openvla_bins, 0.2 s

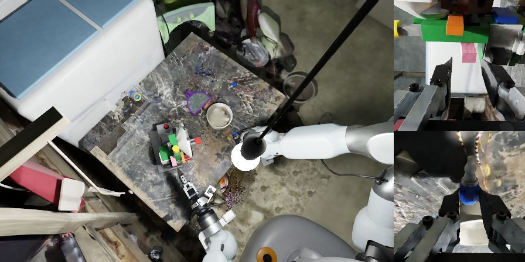R 177 17 1110, -21 -9 97, -89 42 -16, 19. L -65 149 908, -53 -80 28, 2 33 95, 31. Camera 1099, 0 -33 -94

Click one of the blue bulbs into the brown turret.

128 127 127 128 128 128 0 128 128 128 128 128 128 85
